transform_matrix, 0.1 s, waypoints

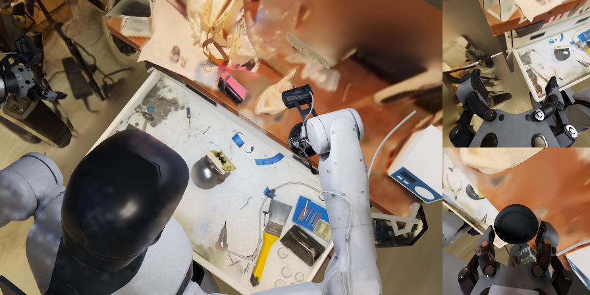R 492 -174 348, 14 21 -97, 81 -59 -1, 88. L 258 443 355, 76 -33 -56, -39 -92 1, 121. Camera 37 -237 1659, 23 16 -96, 58 -81 0
right matrix: 0.572 0.808 0.141 0.492 0.780 -0.589 0.213 -0.174 0.255 -0.012 -0.967 0.348; gripper: 0.088
left matrix: 0.518 -0.388 0.762 0.258 -0.208 -0.921 -0.329 0.443 0.830 0.012 -0.558 0.355; gripper: 0.121

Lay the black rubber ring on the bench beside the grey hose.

right matrix: 0.572 0.808 0.143 0.507 0.780 -0.590 0.210 -0.178 0.254 -0.009 -0.967 0.350; gripper: 0.075
